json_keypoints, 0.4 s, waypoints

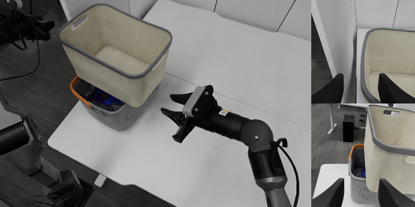R 294 73 430, 13 93 -35, 99 -12 7, 39. L 375 548 466, 92 -2 -38, -2 -100 -1, 39. Camera 5 -28 942, 46 23 -86, 45 -89 0
{"right": {"points": [278.1, -38.2, 471.8, 264.6, 76.7, 428.3, 323.2, 69.9, 432.3]}, "left": {"points": [263.6, 550.5, 512.0, 373.8, 518.5, 466.0, 375.2, 577.8, 466.4]}}

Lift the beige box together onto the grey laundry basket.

{"right": {"points": [278.0, -38.2, 472.0, 264.2, 76.8, 428.6, 323.6, 69.9, 432.8]}, "left": {"points": [232.1, 552.3, 512.6, 346.5, 520.9, 477.6, 347.6, 580.8, 478.8]}}
